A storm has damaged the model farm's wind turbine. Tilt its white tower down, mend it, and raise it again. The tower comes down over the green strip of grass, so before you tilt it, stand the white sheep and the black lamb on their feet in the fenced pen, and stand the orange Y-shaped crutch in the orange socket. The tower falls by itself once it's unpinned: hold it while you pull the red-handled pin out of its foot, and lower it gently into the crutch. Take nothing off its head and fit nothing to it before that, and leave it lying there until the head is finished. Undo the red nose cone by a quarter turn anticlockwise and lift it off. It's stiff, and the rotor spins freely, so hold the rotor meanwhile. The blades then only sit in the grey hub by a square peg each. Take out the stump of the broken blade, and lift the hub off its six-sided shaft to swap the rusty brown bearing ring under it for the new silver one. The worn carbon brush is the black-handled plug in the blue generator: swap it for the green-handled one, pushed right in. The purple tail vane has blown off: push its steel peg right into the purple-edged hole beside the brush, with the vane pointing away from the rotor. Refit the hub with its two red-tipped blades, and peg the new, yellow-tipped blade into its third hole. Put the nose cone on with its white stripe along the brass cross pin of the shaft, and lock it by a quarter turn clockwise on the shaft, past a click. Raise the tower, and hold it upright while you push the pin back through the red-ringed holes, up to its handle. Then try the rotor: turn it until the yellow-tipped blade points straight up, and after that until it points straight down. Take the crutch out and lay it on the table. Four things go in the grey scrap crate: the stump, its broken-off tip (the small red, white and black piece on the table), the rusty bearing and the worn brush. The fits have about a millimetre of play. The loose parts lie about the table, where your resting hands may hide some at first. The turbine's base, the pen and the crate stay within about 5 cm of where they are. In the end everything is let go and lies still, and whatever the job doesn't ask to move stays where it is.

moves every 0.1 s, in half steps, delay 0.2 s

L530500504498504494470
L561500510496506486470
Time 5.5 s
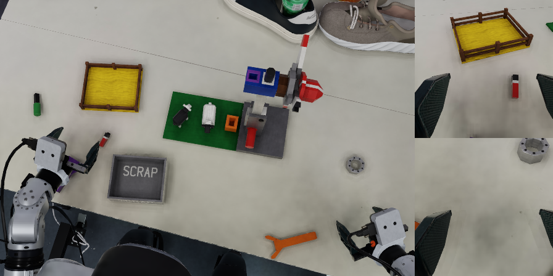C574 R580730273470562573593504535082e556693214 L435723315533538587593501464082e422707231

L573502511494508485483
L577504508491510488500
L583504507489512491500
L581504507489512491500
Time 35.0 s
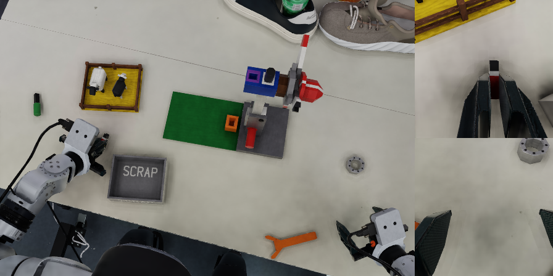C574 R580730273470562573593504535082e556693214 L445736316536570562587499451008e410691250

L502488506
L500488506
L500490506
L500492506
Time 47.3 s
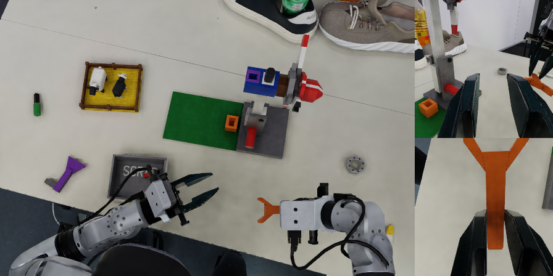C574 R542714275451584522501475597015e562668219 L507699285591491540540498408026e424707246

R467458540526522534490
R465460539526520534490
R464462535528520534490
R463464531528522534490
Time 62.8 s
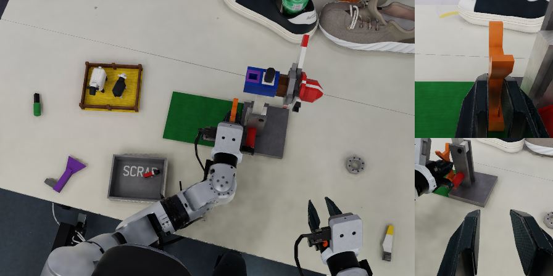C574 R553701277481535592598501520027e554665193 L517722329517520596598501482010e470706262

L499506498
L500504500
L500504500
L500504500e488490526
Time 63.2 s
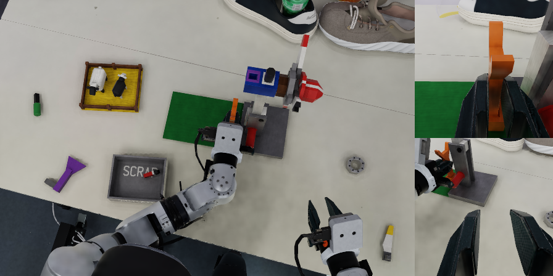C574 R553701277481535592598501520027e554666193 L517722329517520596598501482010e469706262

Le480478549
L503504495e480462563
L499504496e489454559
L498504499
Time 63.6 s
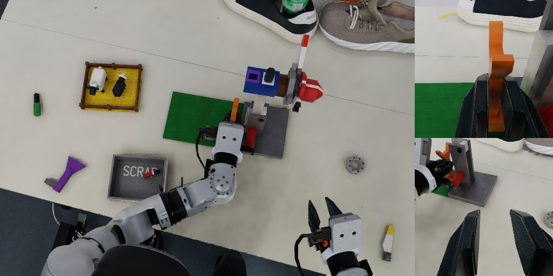C574 R554701277481535592598501520027e554666193 L517722329518520596598503481010e468704266

L497504503
L493502504
L493502506
L495500505
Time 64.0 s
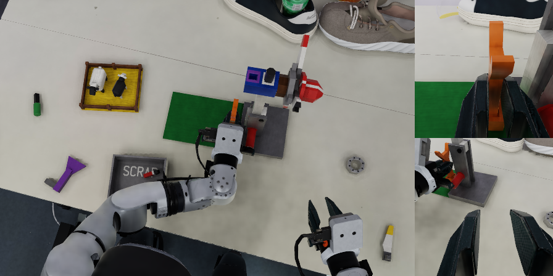C574 R554701277481535592598501520027e554666193 L517722329517520597598501483010e467699272

L495500505
L495500505
L493500506
L493500506498498501514
L495500505498498501510
L492496508501496502507
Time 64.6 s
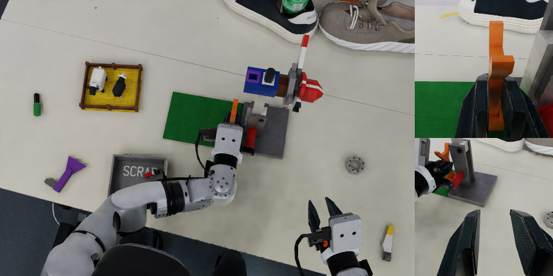C574 R554701277481535592598501520027e554666193 L517723328517520596598501482011e467699272

L485478523508494498500
L488480518506494498500
L491488511504496499500
L495482505
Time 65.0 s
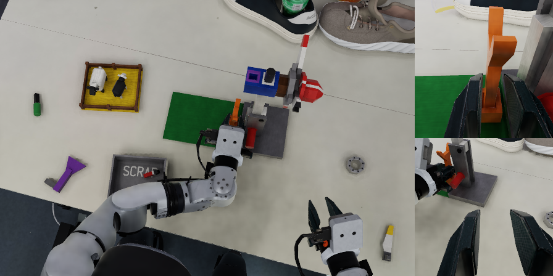C574 R554701277481535592598501520027e554666193 L517724328518523596598502481020e467699272

L496474501
L501452496
L498436494
L489442491492504494529
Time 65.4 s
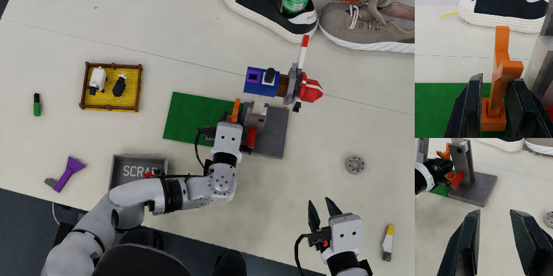C574 R554701277481535592598501520027e554666193 L516720329517521596598502482020e465698274

L477458490486506487529
L468474490481508482516
L472484487480510479500
L474490486479510477500
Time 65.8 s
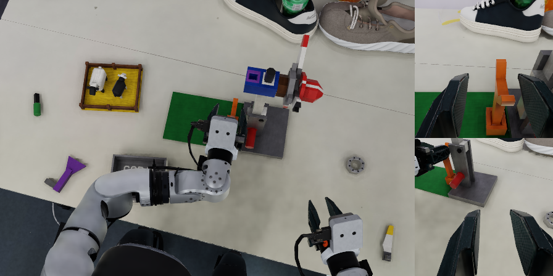C574 R554701277481535592598501520027e554666193 L514712327520524595598497480047e459695278

L477490485481508476500
L482490486481508476500
L481490491481504476500
L486494487481504476500
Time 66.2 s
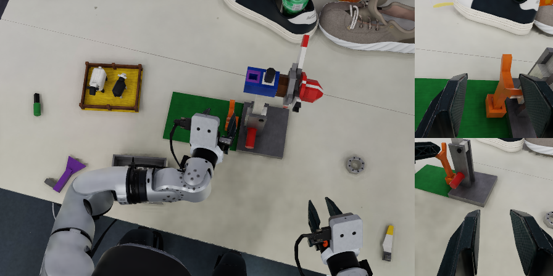C574 R554701277481535592598501520027e554666193 L509711324530533590595483475049e450696279

L495496483483506474500
L500498484483504474500
L504500484483504474500
R486492518512508499509 L510502483483504474500
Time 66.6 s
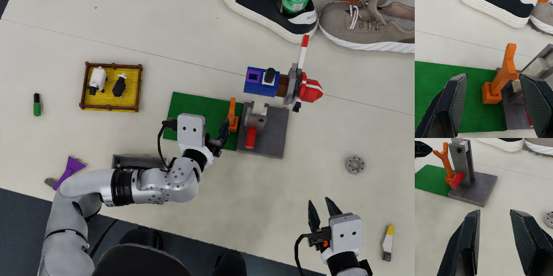C574 R554701277481535592598501520027e554666193 L507712321537539584591468475049e445697278

R475484536522518498509 L512506482485502475500
R458480553525518500505 L516508483485500477500
R451482557519516501500 L519508485488500478500
R452488552515514502500 L517508487488500480500
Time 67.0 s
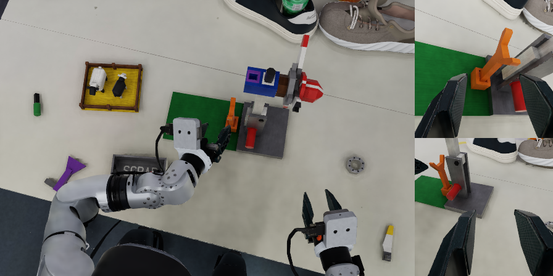C574 R551699282488526596599498513035e555668195 L509715317544543579586454478049e444699275

R453492550511514503500 L518512489491500482500
R455498549509514502500 L520512490491498484500
R457506547502512501500 L520512490492498486500
R454514546500512500500 L522514490492498488500
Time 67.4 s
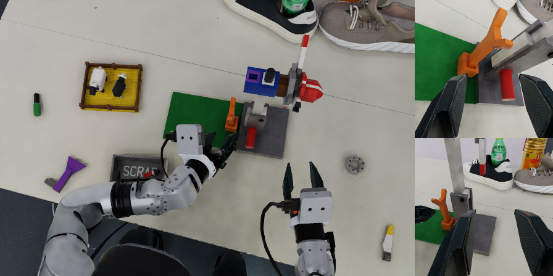C574 R543692294496511599600496504036e560673206 L513717314549543575580443481049e445702273

R453508550503512497500 L522518488492500488500
R455502547505510495500 L522516490494500487500
R466500542506510492500 L518514491497498488500
R475498536506510492500 L518512491497498490500
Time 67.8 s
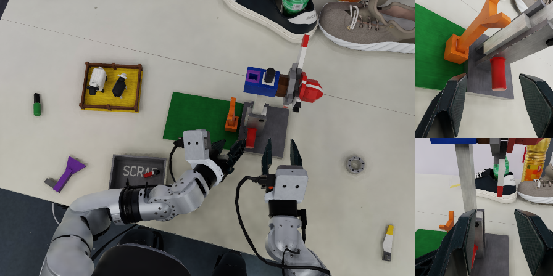C574 R535690304503504600600499497036e560686219 L518720311553544573575435485049e448705270

R479494530509510494500 L517510493498498492500
R484492525507508494500 L513510494498500494500
R487490520507506494500 L511508495498500494500
R491490513505504495500 L505504497
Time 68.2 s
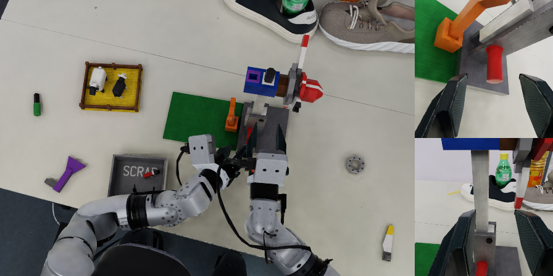C574 R530689310509501600600498491036e556694230 L521722309555543572571431487049e451707268

R492490510507504496500
R491488511512506497500
R489486513514506496500
R489482513515508496500
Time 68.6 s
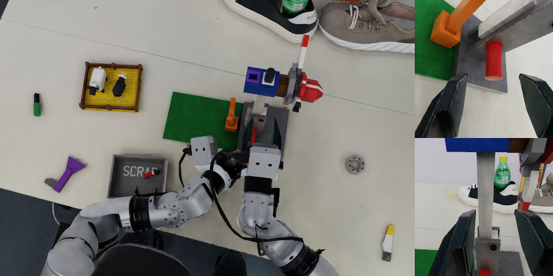C574 R528689313512499599599498488036e553696234 L522723309555543571570429488049e452707267

R489482513514508496500
R490484509512506497500
R495486503509502495500
R496486501507500496500
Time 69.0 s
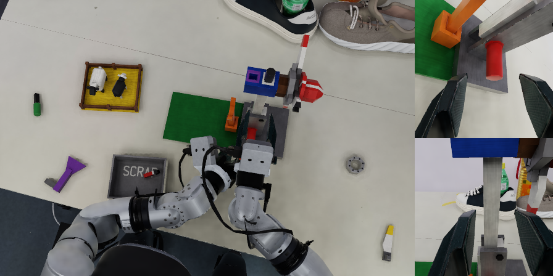C574 R527688315517493598598498483036e550699237 L522723309555542572570429488049e452707267

R494486500506498498500
R494488500
R494488500
R494488500
